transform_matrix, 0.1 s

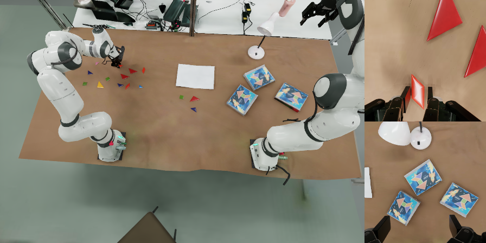R 547 -582 518, 0 5 -100, -3 -100 -5, 87. L 618 592 15, 0 -1 -100, -100 4 0, 31. Camera -209 18 1172, 31 2 -95, 6 -100 0
right matrix: 1.000 -0.026 0.004 0.547 -0.026 -0.999 0.047 -0.582 0.003 -0.047 -0.999 0.518; gripper: 0.087
left matrix: -0.041 -0.999 0.000 0.618 -0.999 0.041 -0.008 0.592 0.008 0.000 -1.000 0.015; gripper: 0.031

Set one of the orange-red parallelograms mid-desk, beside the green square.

left matrix: -0.039 -0.999 0.002 0.619 -0.999 0.039 -0.003 0.592 0.003 -0.002 -1.000 0.014; gripper: 0.028
